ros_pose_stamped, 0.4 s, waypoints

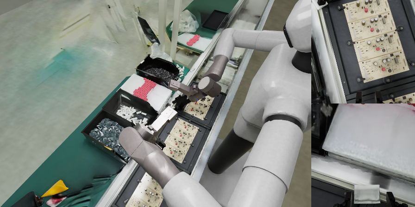R 381 39 36, 56 16 -82, 31 -95 3, 53. L 323 292 115, -11 -44 -89, -97 24 0, 20. Camera 180 570 829, 30 -51 -81, -86 -51 0
right_pose: {position: {x: 0.3812, y: 0.0387, z: 0.0357}, orientation: {x: -0.940, y: -0.153, z: -0.301, w: 0.036}}
right_gripper: {position: 0.0534}
left_pose: {position: {x: 0.3231, y: 0.2921, z: 0.1149}, orientation: {x: 0.600, y: -0.765, z: 0.143, w: 0.185}}
left_gripper: {position: 0.0198}

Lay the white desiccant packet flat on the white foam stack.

right_pose: {position: {x: 0.3851, y: 0.0401, z: 0.0220}, orientation: {x: -0.940, y: -0.155, z: -0.301, w: 0.035}}
right_gripper: {position: 0.0541}
left_pose: {position: {x: 0.3230, y: 0.2922, z: 0.1149}, orientation: {x: 0.600, y: -0.765, z: 0.143, w: 0.185}}
left_gripper: {position: 0.0196}
